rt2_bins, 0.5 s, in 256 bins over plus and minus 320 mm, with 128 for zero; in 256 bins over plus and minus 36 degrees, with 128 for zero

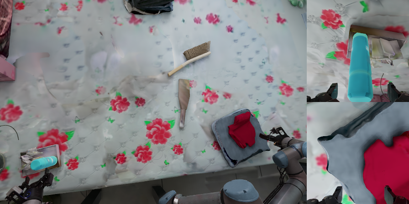R 507 -924 156, 30 -5 -95, 18 98 0, 75. L 340 446 226, 65 27 -71, -38 92 0, 87. Camera 458 -4 1242, 25 -14 -96, -2 -99 14

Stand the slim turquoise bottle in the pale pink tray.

0 128 128 128 128 128 128 39 127 128 130 128 128 128 1
